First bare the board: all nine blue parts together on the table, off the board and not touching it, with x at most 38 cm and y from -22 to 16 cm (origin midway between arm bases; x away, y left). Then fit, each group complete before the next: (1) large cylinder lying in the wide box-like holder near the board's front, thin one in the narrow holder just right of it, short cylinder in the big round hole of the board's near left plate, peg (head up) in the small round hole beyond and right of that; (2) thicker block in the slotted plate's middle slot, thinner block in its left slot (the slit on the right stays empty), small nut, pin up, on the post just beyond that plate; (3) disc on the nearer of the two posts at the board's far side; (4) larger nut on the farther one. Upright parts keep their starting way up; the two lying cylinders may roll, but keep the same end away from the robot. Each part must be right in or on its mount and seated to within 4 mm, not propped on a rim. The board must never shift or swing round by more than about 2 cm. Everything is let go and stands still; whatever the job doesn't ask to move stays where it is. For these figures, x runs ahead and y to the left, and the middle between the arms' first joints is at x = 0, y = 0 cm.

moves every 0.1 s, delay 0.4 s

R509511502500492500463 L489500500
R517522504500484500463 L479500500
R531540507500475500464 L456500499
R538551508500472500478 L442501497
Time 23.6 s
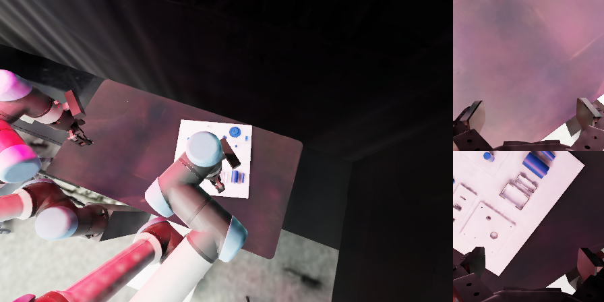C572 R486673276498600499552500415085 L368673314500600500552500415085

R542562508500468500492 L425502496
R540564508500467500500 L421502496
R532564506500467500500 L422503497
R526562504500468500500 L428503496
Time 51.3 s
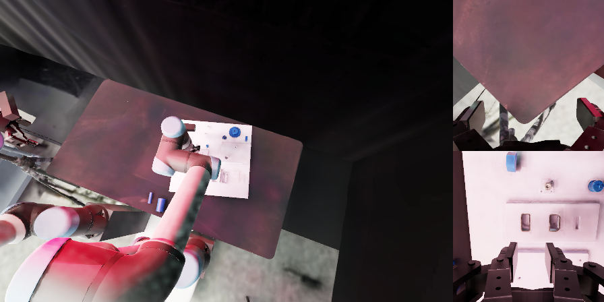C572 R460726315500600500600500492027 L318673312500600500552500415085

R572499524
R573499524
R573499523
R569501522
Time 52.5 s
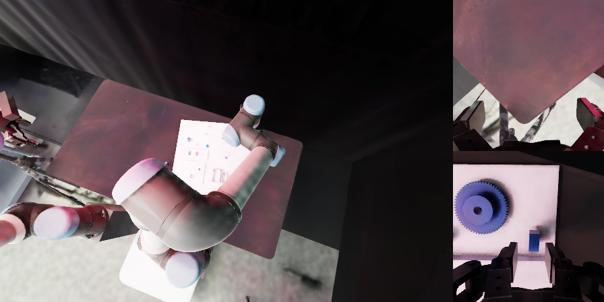C572 R525731337500600500600500492027 L318673312500600500552500415085

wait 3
R498510500500502500500
R496521500500504500500
R496522500500503500500
R497514500
R498506499
R498503499
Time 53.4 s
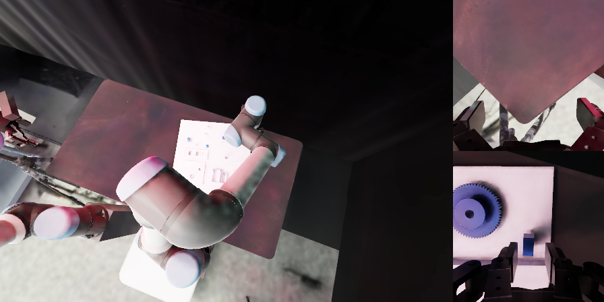C572 R525734337500600500599500490027 L318673312500600500552500415085

R498502499
R498502500
R498502500
R498501500
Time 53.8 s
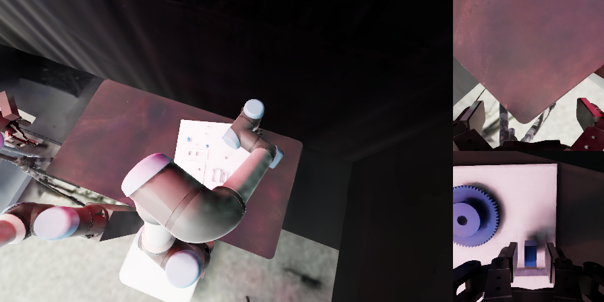C572 R525737337500600500599500489027 L318673312500600500552500415085

R498501500
R498501500
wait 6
R500501499500500500473
R500500499500500500473
R500500499500500500473
R500499500500500500487
R499483499500500500489
R498468499500500500489
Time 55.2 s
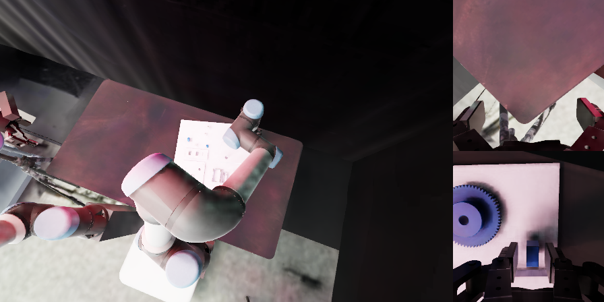C572 R524737337500600500599500489012 L318673312500600500552500415085

R479458489501500500489
R459460480
R438474469
R432487465
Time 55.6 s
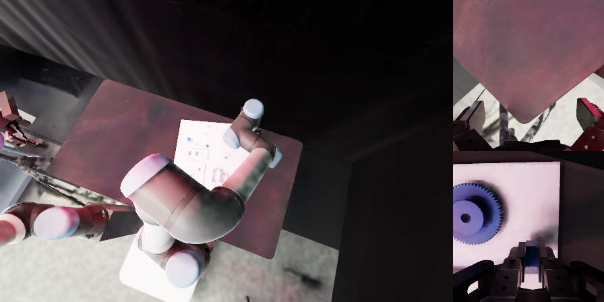C572 R524733336500600499599500489011 L318673312500600500552500415085

R427497462
R427497463500499500490
R427497463
R428498463
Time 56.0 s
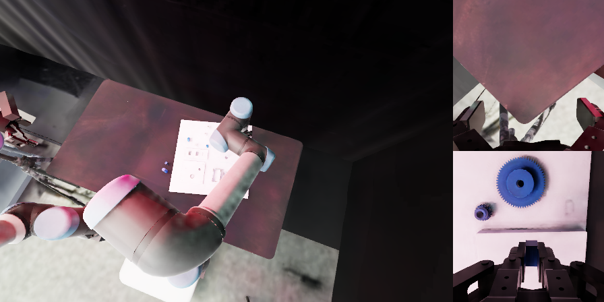C572 R505723326500600500599500489011 L318673312500600500552500415085

R428498463
R428498463
R427498462501499500490
R427498462
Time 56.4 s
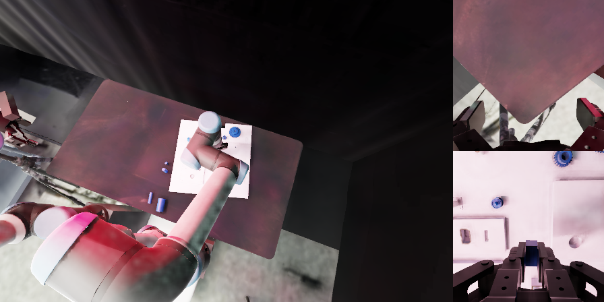C572 R478723312500600499600500490011 L318673312500600500552500415085

R427498462
R427498463
R427499462
R427499462500499499490
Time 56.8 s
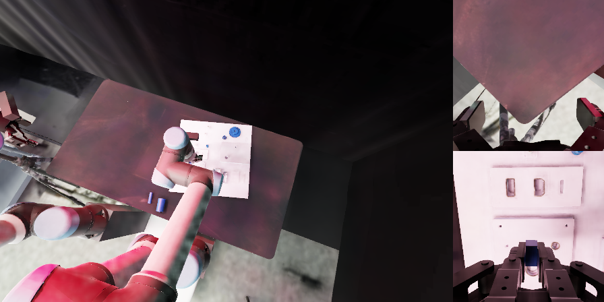C572 R451723298500600500600500491011 L318673312500600500552500415085

R433511465
R439522468
R463534480
R482537490
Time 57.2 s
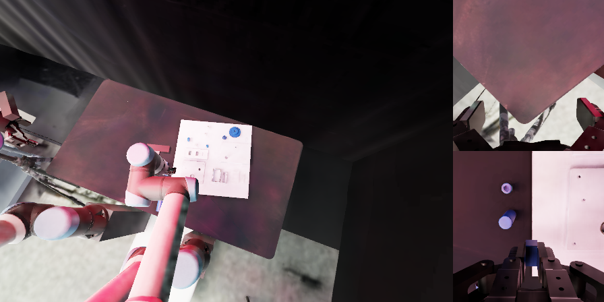C572 R424723284500600500600500491011 L318673312500600500552500415085

R498529498
R499519499
R500508500
R500506500
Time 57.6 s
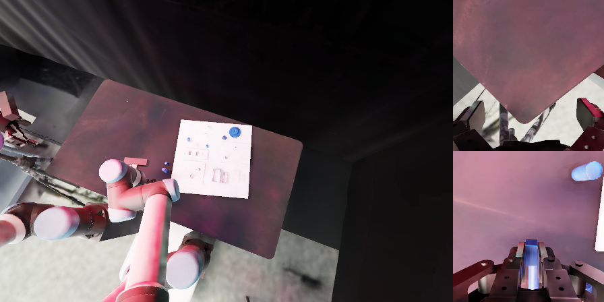C572 R408733275500600500600500492011 L318673312500600500552500415085

R500502500
hold
hold
hold
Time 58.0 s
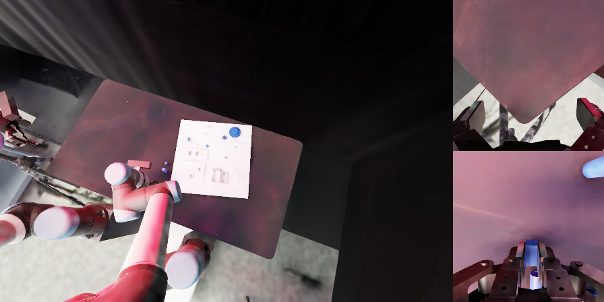C572 R408738275500600500600500492011 L318673312500600500552500415085

R500500500500500501537
R500500500500500501537
R500489500500500500537
R501477500500500500527
